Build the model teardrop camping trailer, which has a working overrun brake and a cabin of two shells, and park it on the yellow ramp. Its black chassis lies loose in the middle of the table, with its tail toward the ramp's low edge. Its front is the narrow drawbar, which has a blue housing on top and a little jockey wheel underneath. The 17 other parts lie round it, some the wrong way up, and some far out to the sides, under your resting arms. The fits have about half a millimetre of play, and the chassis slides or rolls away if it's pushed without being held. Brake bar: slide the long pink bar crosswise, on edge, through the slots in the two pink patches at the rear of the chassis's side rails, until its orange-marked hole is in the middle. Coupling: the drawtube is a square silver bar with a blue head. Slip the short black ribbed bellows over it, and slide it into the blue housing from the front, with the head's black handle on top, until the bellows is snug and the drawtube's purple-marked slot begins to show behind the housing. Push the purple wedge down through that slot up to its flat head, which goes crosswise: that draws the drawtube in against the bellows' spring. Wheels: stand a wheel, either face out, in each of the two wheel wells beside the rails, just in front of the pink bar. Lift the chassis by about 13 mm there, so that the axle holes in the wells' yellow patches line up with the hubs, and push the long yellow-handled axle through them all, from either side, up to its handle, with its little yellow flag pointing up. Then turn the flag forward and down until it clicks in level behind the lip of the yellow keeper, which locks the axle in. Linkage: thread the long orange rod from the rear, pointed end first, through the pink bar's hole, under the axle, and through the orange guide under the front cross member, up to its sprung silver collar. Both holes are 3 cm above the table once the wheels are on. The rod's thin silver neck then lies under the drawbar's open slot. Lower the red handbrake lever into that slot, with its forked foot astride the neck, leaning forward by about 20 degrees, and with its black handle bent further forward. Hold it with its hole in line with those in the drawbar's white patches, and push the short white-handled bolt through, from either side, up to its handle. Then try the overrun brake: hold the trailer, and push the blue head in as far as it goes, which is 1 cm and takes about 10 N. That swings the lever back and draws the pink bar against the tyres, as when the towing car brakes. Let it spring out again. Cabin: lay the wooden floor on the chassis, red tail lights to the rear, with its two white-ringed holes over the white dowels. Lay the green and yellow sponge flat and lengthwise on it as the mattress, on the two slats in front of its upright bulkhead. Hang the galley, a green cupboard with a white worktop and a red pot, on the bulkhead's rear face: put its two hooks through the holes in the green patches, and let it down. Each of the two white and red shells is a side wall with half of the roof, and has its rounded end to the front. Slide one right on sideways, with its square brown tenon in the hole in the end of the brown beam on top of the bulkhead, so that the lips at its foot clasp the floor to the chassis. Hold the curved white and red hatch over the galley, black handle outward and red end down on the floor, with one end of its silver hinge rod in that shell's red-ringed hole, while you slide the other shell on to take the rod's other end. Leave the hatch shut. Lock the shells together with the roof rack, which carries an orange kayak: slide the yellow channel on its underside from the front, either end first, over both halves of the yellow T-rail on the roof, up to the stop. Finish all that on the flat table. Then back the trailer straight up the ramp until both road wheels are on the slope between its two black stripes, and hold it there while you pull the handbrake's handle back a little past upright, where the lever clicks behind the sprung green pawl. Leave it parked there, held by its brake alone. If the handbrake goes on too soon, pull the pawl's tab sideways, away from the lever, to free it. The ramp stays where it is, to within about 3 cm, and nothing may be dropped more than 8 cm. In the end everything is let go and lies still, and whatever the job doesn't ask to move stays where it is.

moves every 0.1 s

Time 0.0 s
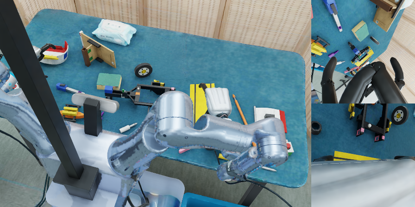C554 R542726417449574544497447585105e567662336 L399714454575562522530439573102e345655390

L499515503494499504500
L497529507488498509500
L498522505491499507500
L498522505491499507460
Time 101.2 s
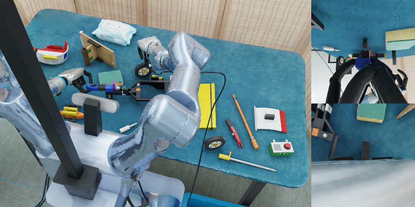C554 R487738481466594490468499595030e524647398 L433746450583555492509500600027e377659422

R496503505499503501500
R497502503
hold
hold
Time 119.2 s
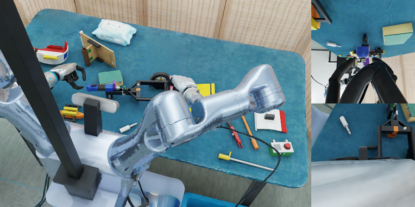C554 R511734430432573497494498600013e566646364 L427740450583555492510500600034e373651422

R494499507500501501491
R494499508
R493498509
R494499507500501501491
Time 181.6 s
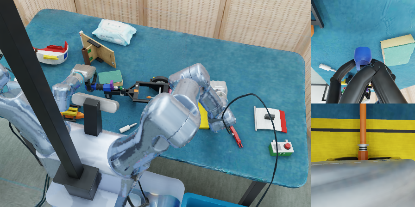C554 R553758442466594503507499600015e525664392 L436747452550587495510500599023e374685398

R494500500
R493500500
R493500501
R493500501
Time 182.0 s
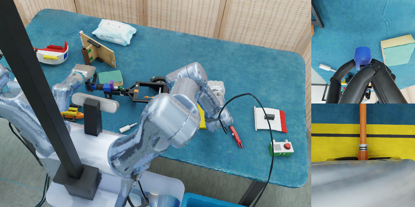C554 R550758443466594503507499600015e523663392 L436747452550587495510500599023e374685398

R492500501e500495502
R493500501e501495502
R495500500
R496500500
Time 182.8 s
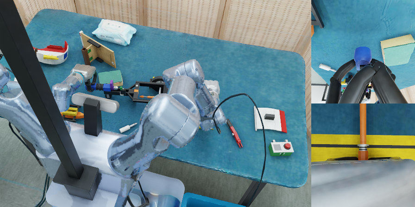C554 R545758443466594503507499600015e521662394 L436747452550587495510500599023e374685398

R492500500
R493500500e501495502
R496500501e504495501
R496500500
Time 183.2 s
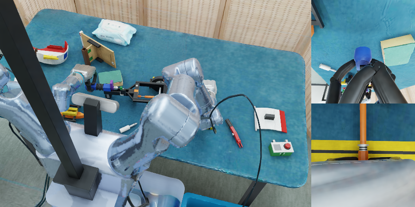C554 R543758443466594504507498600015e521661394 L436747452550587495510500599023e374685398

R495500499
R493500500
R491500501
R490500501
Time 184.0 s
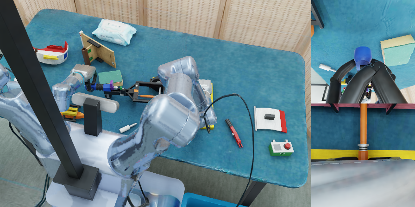C554 R538757444466594504507498600015e518660395 L436747452549587495510500599023e374685398

R493501499e502496501
R492501500e502496501
R491501500
R494500500
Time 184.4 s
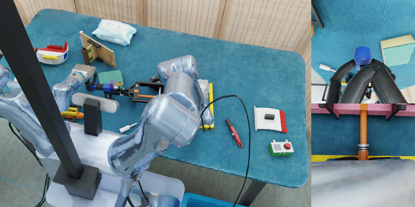C554 R535757444466594504507498600015e517659396 L436747452550587495510500599023e374685398

R493500500
R493501500
R495501500
R495500500
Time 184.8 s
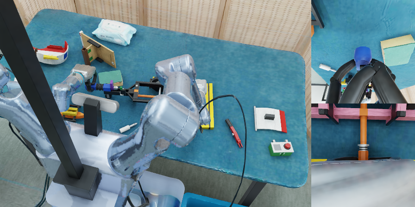C554 R534757444466594504507498600015e516659396 L436747452549587495510500599023e374685398

R493500500
R491501500
R492501500
R492501500
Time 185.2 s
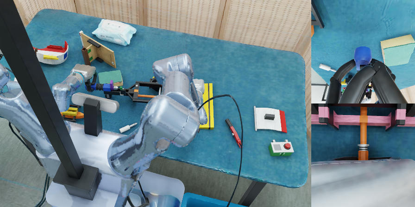C554 R531757444466594504507498600015e514658396 L436747452550587495510500599023e374685398

R491501500
R491501500
R494501499
R494501499
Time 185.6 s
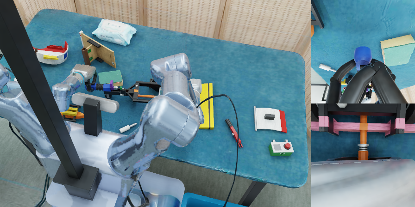C554 R528757445466594504507498600015e512658396 L436747452549587495510500599023e374685398

R493501499
R492501500
R492501500
R492501500
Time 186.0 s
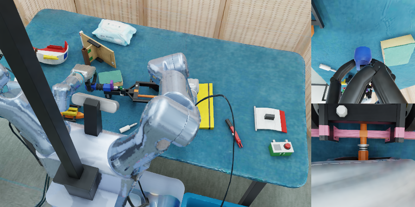C554 R526757445466594504507498600015e511658397 L436747452550587495510500599023e374685398

R492501499
R493501499
R495501499
R498501499
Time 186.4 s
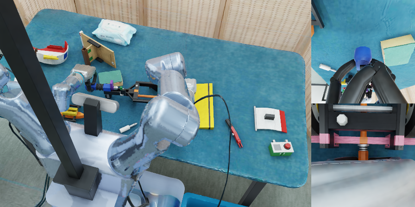C554 R524757445466594504507498600015e509657397 L436747452550587495510500599023e374685398

hold
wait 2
R500500500500500500531
R500500500500500500531
R500500500500500500520
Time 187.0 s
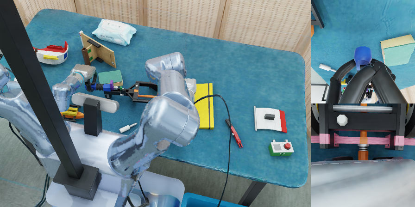C554 R524757445466594504507498600033e509657397 L436747452550587495510500599023e374685398

R500500500500500500505
R502494500
R503487499
R506477501
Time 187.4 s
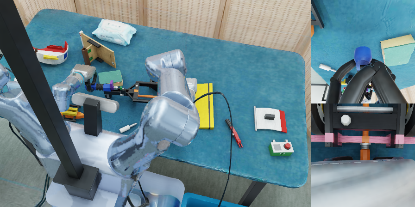C554 R524754444466594503507499600034e509654398 L436747452550587495510500599023e374685398

R508471502
R498468498501497501500
R485467493501495501500e485477504
R476474488500493502500e481483502
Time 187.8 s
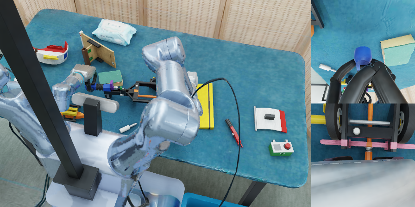C554 R521743441464593502502499600034e507646399 L436747452550587495510500599023e374685398

R473479486500491502500
R480486489500493501500
R479489489500493502500
R474491486500492502500
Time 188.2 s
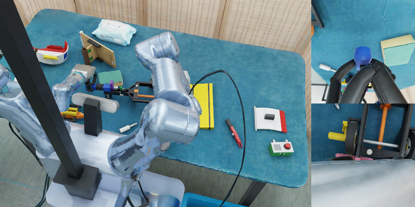C554 R512738436462592497492500600034e502643400 L436747452550587495510500599023e374685398

R476493487500493502500
R474496487500492503500
R471498484500491503500
R474499486500492502500e486506497
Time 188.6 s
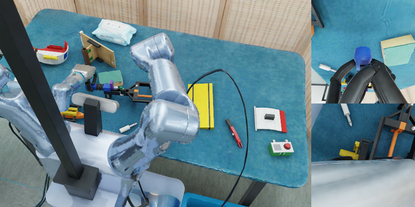C554 R501736429459591492480500598034e499644399 L436747452550587495510500599023e374685398

R474501486500492502500e486507497
R472503485500491502500
R473504485499492503500
R473507485499492503500
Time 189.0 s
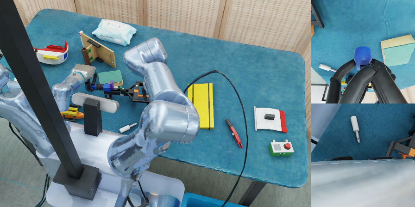C554 R492738424458590487471500596034e495647398 L436747452550587495510500599023e374685398

R472510484500491502500
R471511484500491503500
R472513486500492503500
R475515487500493502500
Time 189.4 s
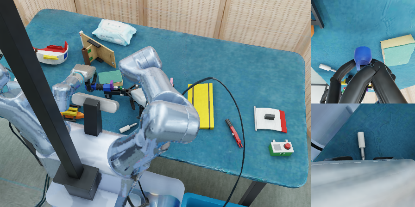C554 R480743417457588480458500591034e491653395 L436747452550587495510500599023e374685398

R478515489500494502500
R485510493500496502500
R490510495500497501500
R492512496500497500500
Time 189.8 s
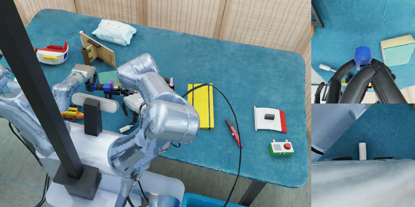C554 R474748413457587477453500588034e489657394 L436747452550587495510500599023e374685398

R493512497e506507499
R495509498500499501500e507506500
R496506499
R497506499500499501500
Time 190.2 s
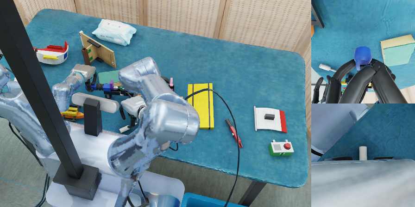C554 R472752412457587476451500587034e491660393 L436747452550587495510500599023e374685398

R497506498
R497505498500499500500
R497505499
R498504501
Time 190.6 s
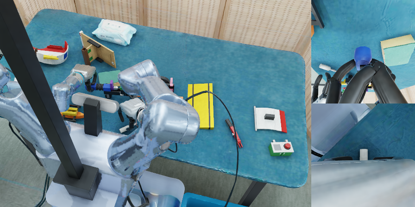C554 R471754411457587475450500586034e490661392 L436747452550587495510500599023e374685398

R499502501
Re505500502
Re505499502
hold
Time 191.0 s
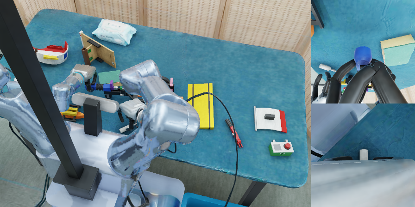C554 R470754411457587475450500587034e491662392 L436747452550587495510500599023e374685398

hold
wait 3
R496508498500499500500
R491516495
R491517493
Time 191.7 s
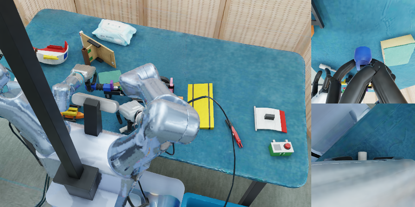C554 R468758410457587475449499586034e491664391 L436747452550587495510500599023e374685398

R493513495
R496509497
R497506497
R498504498500500500485
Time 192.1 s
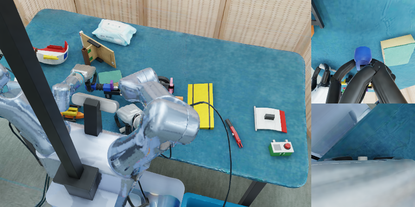C554 R467761409457587475449499586034e491667390 L436747452550587495510500599023e374685398

R499504499500500500485
R499504498500500501493
R498503498
R498502498499500500478
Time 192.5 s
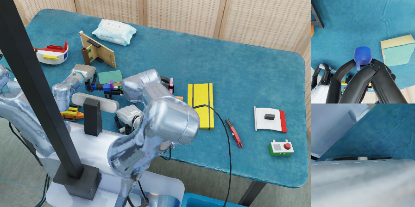C554 R466762409457587476449499586019e493668390 L436747452549587495510500599023e374685398

R499501498499500500478
R499500499500499500490
R500500499500499500490
R500500499500500500490
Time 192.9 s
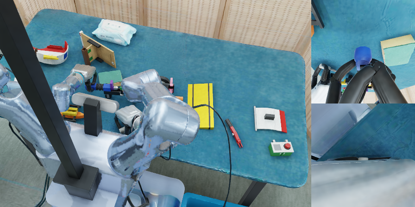C554 R466762409457587475449499586015e492667390 L436747452550587495510500599023e374685398

R500495499
R500489499
R499476501
R499467501
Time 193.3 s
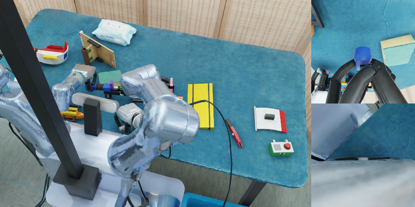C554 R466756408457587475449500586015e491664391 L436747452550587495510500599023e374685398

R499478502
R499493502e492495499
Re492500497
hold
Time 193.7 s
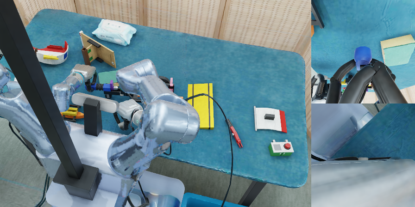C554 R466753409457587475449499586015e489660392 L436747452550587495510500599023e374685398

hold
hold
R500501503500493500490
R499504505501485500490
R500505507502482500490
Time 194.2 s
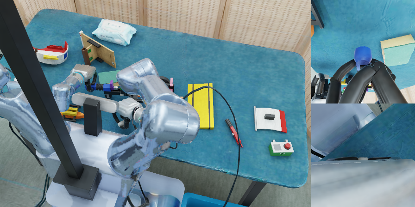C554 R466753410460587471438498579015e490660392 L436747452550587495510500599023e374685398

R500506506501482500490
R500506505500484500490
R500505505501485499490e515499505
R500504504501489499490e517497506
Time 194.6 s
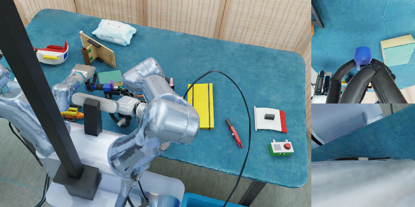C554 R465755412467587463423497563015e494661393 L436747452550587495510500599023e374685398

R501503505501489500490
R500504505500487501490
R501504504500489500490
R501503501501495499490
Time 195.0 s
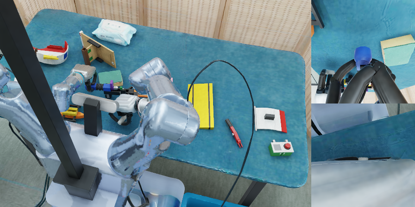C554 R465756414472587460414496551015e498662394 L436747452550587495510500599023e374685398

R500502499e507497502
Re507497503
hold
hold
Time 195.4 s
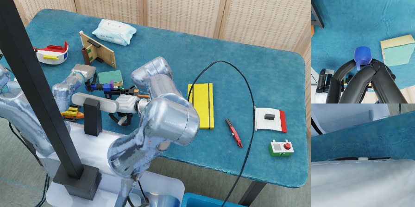C554 R465757414473587460414497551015e499661394 L436747452550587495510500599023e374685398

hold
hold
hold
hold
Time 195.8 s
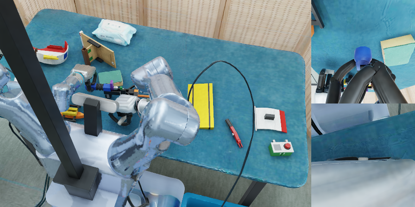C554 R465756414473587460414496551015e499661394 L436747452549587495510500599023e374685398

hold
R500503500500499500490
R500506500500498501490
R500507499
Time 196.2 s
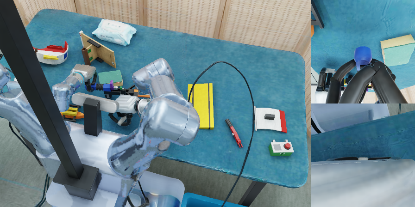C554 R465758414472587460413496550015e501662394 L436747452549587495510500599023e374685398

R501508499500498501490e515505500
R500506499e516502501
R500505501
R499506501
